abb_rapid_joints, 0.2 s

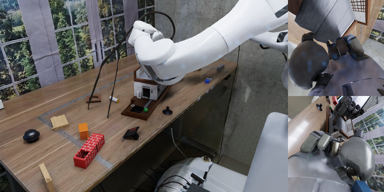R joints -72 -41 12 -122 81 -57 -4, 444 -144 150, 17 98 8, -16 -6 99, 67, tips -78 -122 231, -77 -202 231, -38 -144 129, -10 -143 128, 2 -156 117. L joints 10 39 54 -99 55 -58 -24, 431 -8 105, 26 8 -96, 22 -97 -2, 48, tips -69 135 224, -69 196 225, -30 148 125, -9 148 127, 6 160 114. Camera -58 863 550, 51 -71 -48, -81 -58 0
T_ROB_R: MoveAbsJ [-72.4,-40.6,11.7,-121.5,80.6,-56.6,-4.0], vmax, fine, tool0;
T_ROB_R: g_MoveTo 66.7;
T_ROB_R: Set_thumb [-78.2,-121.9,230.8];
T_ROB_R: Set_index [-77.4,-202.2,231.1];
T_ROB_R: Set_middle [-38.3,-143.7,128.7];
T_ROB_R: Set_ring [-10.5,-143.2,128.4];
T_ROB_R: Set_little [1.7,-156.0,117.0];
T_ROB_L: MoveAbsJ [9.9,39.1,54.3,-99.4,55.4,-57.9,-24.1], vmax, fine, tool0;
T_ROB_L: g_MoveTo 47.9;
T_ROB_L: Set_thumb [-68.8,135.2,224.1];
T_ROB_L: Set_index [-68.8,196.0,224.6];
T_ROB_L: Set_middle [-30.3,148.4,124.5];
T_ROB_L: Set_ring [-9.0,148.2,127.0];
T_ROB_L: Set_little [6.4,159.9,113.7];

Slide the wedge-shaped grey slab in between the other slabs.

T_ROB_R: g_MoveTo 68.2;
T_ROB_R: Set_thumb [-78.2,-122.0,230.8];
T_ROB_R: Set_index [-77.2,-201.8,231.1];
T_ROB_R: Set_middle [-38.3,-143.7,128.6];
T_ROB_L: MoveAbsJ [9.9,39.2,54.3,-99.5,55.9,-57.8,-24.0], vmax, fine, tool0;
T_ROB_L: g_MoveTo 65.5;
T_ROB_L: Set_thumb [-72.6,127.8,224.5];
T_ROB_L: Set_index [-71.5,201.7,224.7];
